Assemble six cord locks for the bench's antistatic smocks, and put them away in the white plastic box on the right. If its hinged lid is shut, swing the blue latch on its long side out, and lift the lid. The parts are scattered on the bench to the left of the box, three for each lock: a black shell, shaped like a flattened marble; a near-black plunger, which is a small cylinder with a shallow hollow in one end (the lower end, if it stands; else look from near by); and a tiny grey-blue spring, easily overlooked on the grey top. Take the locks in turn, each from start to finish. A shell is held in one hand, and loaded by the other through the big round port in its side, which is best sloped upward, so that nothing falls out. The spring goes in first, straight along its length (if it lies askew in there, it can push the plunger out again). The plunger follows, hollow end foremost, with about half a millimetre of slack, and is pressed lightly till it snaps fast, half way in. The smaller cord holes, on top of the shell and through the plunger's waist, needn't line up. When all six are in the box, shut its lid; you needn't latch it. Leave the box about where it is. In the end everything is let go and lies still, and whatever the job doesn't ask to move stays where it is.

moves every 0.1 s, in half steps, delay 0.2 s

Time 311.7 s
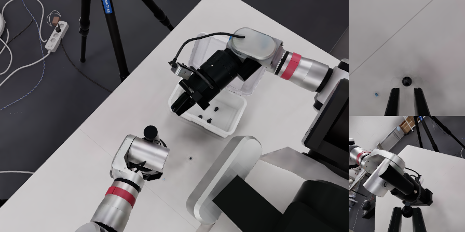C571 R501668310427530439466562571014e598636314 L482729282500600500478500598018e467634227

hold
R499510498506496498490e497498505
R499540496523484497490e485494520
R505578496547468496490e471486538
R513606507565454492490e463478553
R528618529578442489490e455470559
R544616559583434488490e455462559
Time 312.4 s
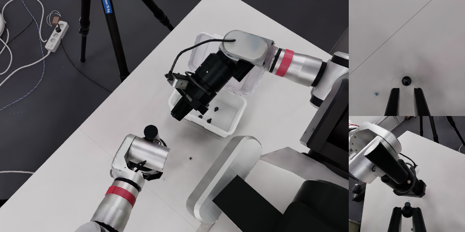C571 R502682310442552437452540578014e593633320 L482728282500600500478500598018e468634228

R554600585580432488490e457460555
R556576599570438488490e465460546
R546550594553450489490e473466534
R531526565532470492490e483478521
R511508527513490497490e493490508
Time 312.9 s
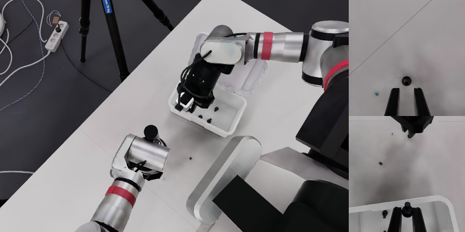C571 R514705327476588460417503555014e585626331 L482728282500600500478500598018e468634228

R502502506
hold
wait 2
R500512503
R500524503
R500530497
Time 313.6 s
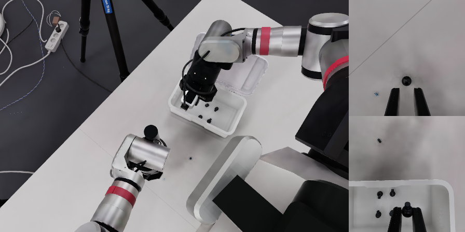C571 R516707333481593467412499548014e583624333 L482728282500600500478500598018e468634228

R498530497
R499530498
R499530498
R499530498
R499530498
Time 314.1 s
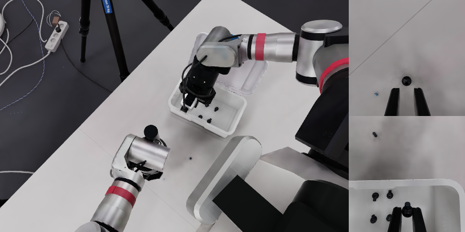C571 R516714333481593467412499548014e580627332 L482728282500600500478500598018e468634228

R499522498
R500522497
R499526498
R499532498
R499530498
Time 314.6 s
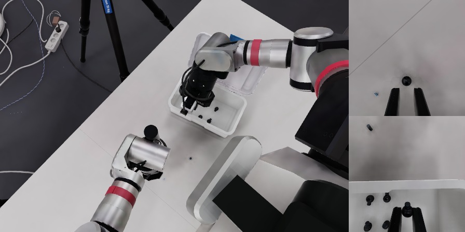C571 R517721333481593467412499548014e577630330 L482728282500600500478500598018e468634228

R499530498
R499530498
R498522497
R498520497
R499522498
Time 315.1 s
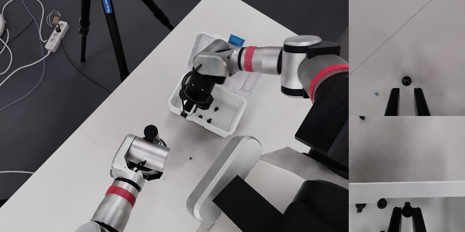C571 R517728333481593467412499548014e573633327 L482728282500600500478500598018e468634228

R499514496499500498514
R498504497499500498514
R498500497500498500511
hold
hold
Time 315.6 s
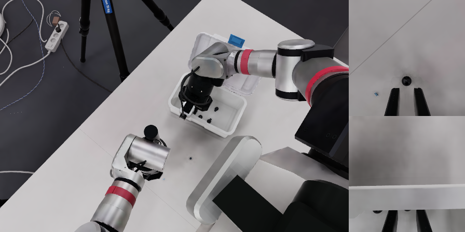C571 R516732334482593467412500548026e571635326 L482728282500600500478500598018e468634228

hold
hold
R502490499
R502476499
R502470503
R502470503
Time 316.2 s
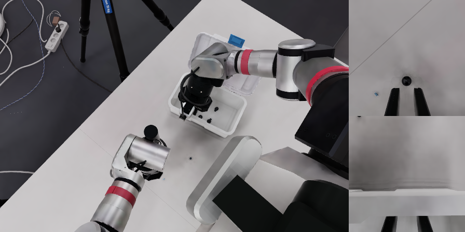C571 R516730333482593467412500547027e571635326 L482728282500600500478500598018e468634228

R502480503
R502480503500502500490
R502476503500502500490
R501470504500500500494
R501470502
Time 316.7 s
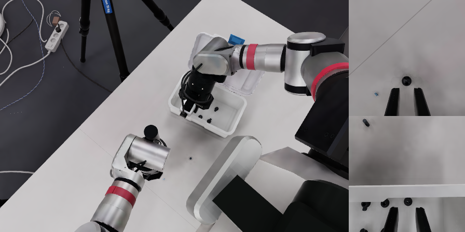C571 R516724333482593467412500548021e576632329 L482728282500600500478500598018e468634228

R500470500
R501470502
R500478503
R500478503
R500474500
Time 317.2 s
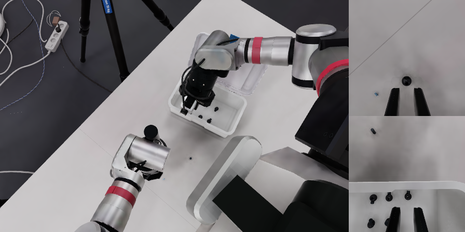C571 R516717333482593467412500548017e579628331 L482728282500600500478500598018e468634228

R500468503
R501468502
R501470502
R500470500
R498478501
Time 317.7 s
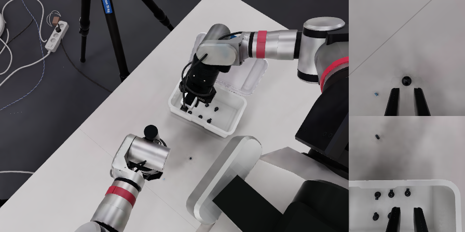C571 R516710333482593467412500548017e581625333 L482728282500600500478500598018e468634228

R500490503
hold
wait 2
L500504500500500500510
L500510500500502500510
L500512500502502499506
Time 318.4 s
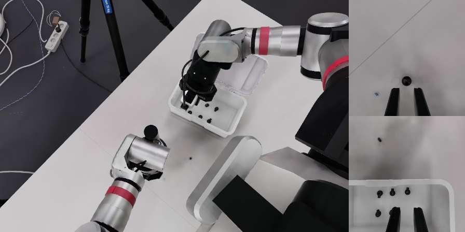C571 R516707333482593467412500548017e583623334 L482729282499600500478500598020e468634228

L502510499
L500508497
L502508499
L502510499
L503510498
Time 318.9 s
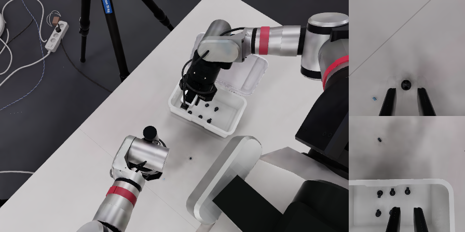C571 R516707333482593467412500548017e583623334 L482731282500600501479499598028e469635228

L503510498499502498500
L502510499
L500510500
L502510499
L503510500
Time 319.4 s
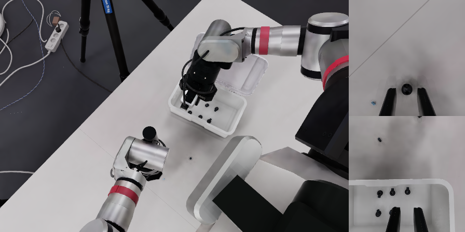C571 R516707333482593467412500548017e583623334 L482733282500600500480500598028e471635229

L503508500e502494509
L502504499e498494507
L497502500
L497502500501500502482
L498502501501500502482
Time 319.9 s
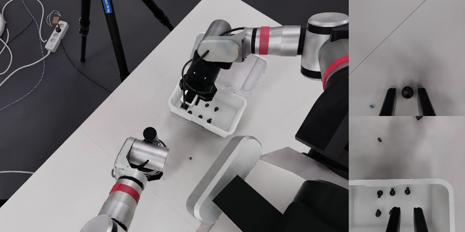C571 R516707333482593467412500548017e583623334 L482734282501600500480500598028e472635230

L500502500500500500489
hold
hold
hold
L500500500500500500505
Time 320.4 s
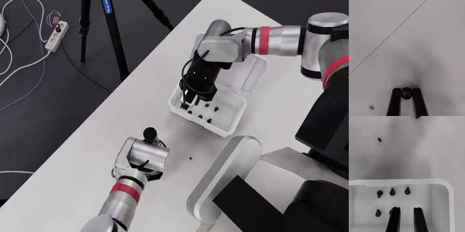C571 R516707333482593467412500548017e583623334 L482735282500600500480500598014e471634230

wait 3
L500488500500500500490
L498476501
L496478501
L494478502
L497472502
L495476504
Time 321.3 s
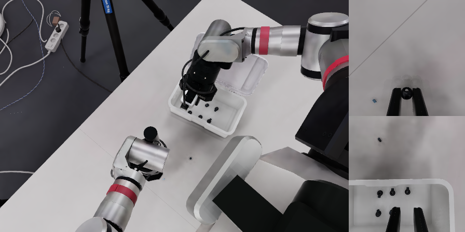C571 R516707333482593467412500548017e583623334 L482731282500600500480500598014e469634229

L495488504
L496496501
hold
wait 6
L497502502504498499490e495502491
L483504511516498498490e482508471
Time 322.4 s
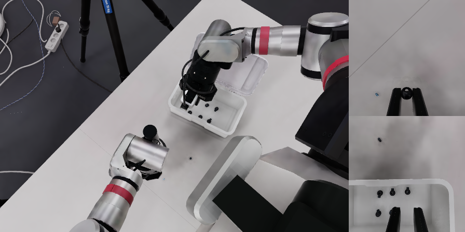C571 R516707333482593467412500548017e583623334 L482728282500600500480500598014e466633228

L464504519532498495490e468516444
L439496523545498495490e458520415
L414480520554498501490e455518395
L390458513557498508490e457510378
L378434500559502517490e464502371
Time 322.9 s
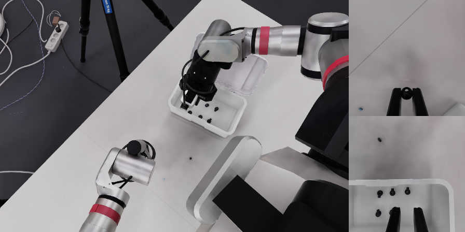C571 R516707333482593467412500548017e583623334 L472727288502596527479474594014e459635215

L376414486558506525490e470490368
L392404471552510530490e477480378
L416404465542512530490e485476397
L442420469528512526490e492476422
L468450479515508516490e497484454
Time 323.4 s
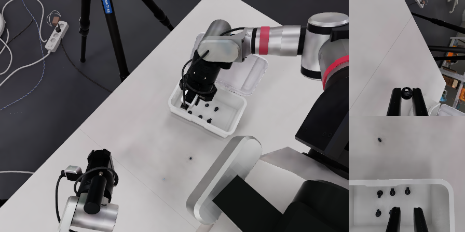C571 R516707333482593467412500548017e583623334 L443706287489569571494428569014e451634186

L490482490507504505490e499494480
L499498496
hold
hold
hold
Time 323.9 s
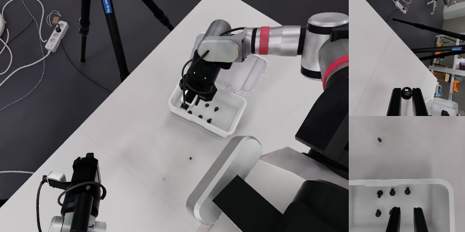C571 R516707333482593467412500548017e583623334 L437697284487560579505421561014e450631176

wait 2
L498498497502502503490e503502495
L491488492506504508490e503498485
L479476483512506516490e503492472
L474460474517512522490e503486459
L476450463521518527490e505482448
L481442454523524533490e507476441
